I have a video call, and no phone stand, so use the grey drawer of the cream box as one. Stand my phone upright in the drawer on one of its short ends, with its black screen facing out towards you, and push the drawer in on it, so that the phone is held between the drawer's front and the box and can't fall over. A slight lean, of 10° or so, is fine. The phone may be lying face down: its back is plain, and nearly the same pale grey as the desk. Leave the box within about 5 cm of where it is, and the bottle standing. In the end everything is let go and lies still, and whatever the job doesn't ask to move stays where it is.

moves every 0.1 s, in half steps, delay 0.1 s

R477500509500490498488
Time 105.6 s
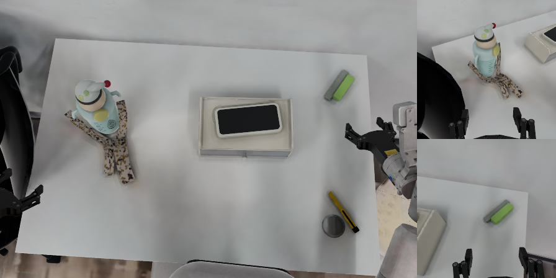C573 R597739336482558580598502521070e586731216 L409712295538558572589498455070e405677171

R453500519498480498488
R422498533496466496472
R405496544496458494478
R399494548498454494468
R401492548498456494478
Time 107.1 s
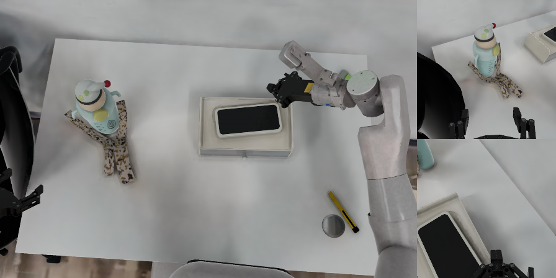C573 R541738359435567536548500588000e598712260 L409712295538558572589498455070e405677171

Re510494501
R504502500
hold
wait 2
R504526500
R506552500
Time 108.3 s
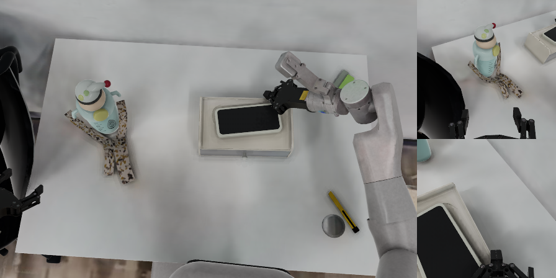C573 R540749358434566536547500588000e599714257 L409712295538558572589498455070e405677171

R509504459
R507506453
R507506451
R503506452
R501506452
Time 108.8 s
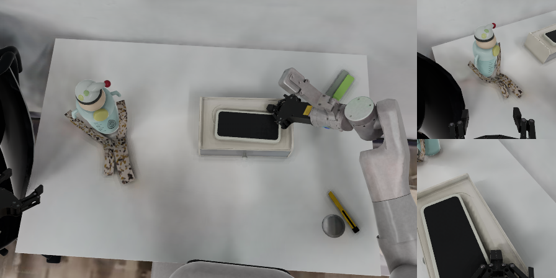C573 R542749349435567536547499588000e604715249 L409712295538558572589498455070e405677171

R499506452e526502460
R497506452e526500460
R499506460
R496506468
R499504486
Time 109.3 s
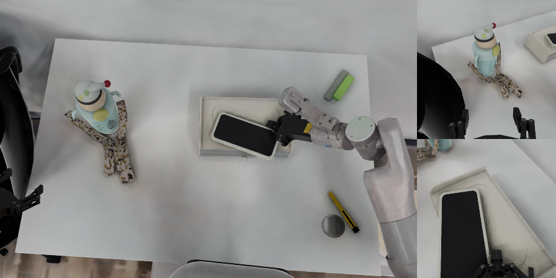C573 R541749339435567536547499588000e609716241 L409712295538558572589498455070e405677171

R502502496
R504488504
R504476508
R504448508
R502424504
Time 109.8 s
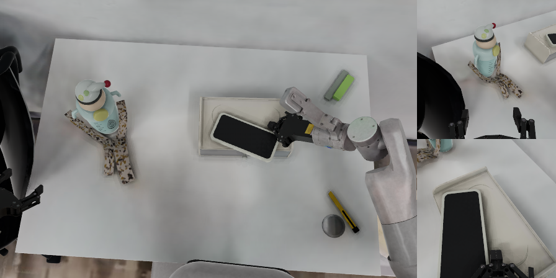C573 R542746338435567535547501588000e609716241 L409712295538558572589498455070e405677171

R500446504
R500480504
hold
hold
R499500492508500496514
R501500484515500489506
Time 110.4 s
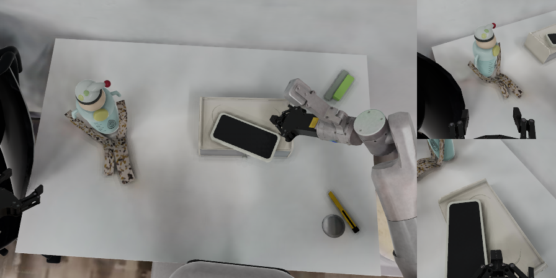C573 R542738338435567536547498588001e611714242 L409712295538558572589498455070e405677171

R500504468529500482507
R499506460537498476500
R497510448536498474509
R497510448538498474506
R495510446539496476510
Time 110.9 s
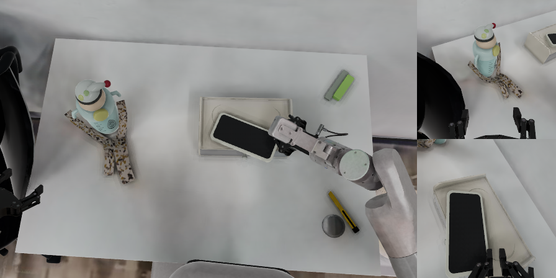C573 R543737332449564557544462581012e615714228 L409712295538558572589498455070e405677171

R494512444536496474507
R494514444534498474511
R492514444535498476508
R492516444535496476510
R492518444533496476507
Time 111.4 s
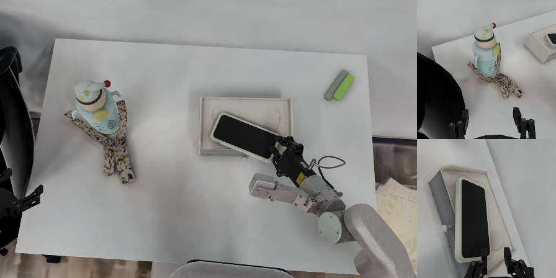C573 R543736322462548579530425560027e619710211 L409712295538558572589498455070e405677171

R495520450533498476509
R493522454531498478506
R494536464531498478506
R496550472533498476500
R497556482529498478500
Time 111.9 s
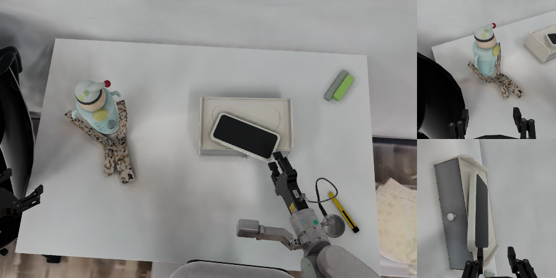C573 R543739314470525592509405529038e620707201 L409712295538558572589498455070e405677171

R497556490523500483500
R500542496517500489500e471524488
R498530498512500493500
R500514498504502496500
R498506498
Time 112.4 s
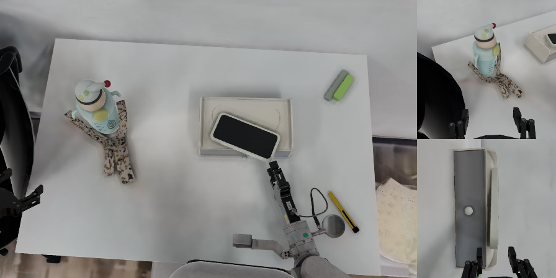C573 R543749312472512595497401512039e615712198 L409712295538558572589498455070e405677171

hold
hold
hold
R493500512506500502500
R490500527510500503500
R488502535512500503500
